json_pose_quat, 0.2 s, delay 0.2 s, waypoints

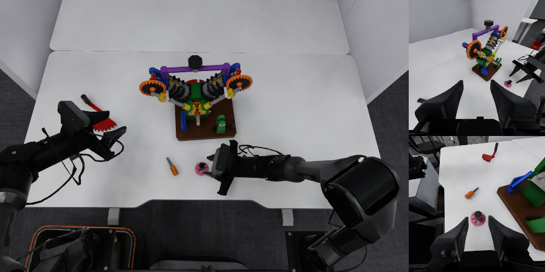R 231 -23 56, 19 73 -66, 97 -24 2, 42. L 287 226 237, 65 -58 -49, -67 -74 0, 57. Camera -1 3 849, 39 -1 -92, 1 -100 2
{"right": {"position": [0.231, -0.023, 0.056], "rotation": [0.247, -0.715, -0.565, -0.331], "gripper": 0.042}, "left": {"position": [0.287, 0.226, 0.237], "rotation": [0.182, 0.805, -0.308, 0.474], "gripper": 0.057}}

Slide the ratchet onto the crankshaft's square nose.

{"right": {"position": [0.233, -0.013, 0.046], "rotation": [0.245, -0.718, -0.562, -0.330]}, "left": {"rotation": [0.179, 0.805, -0.307, 0.475], "gripper": 0.058}}
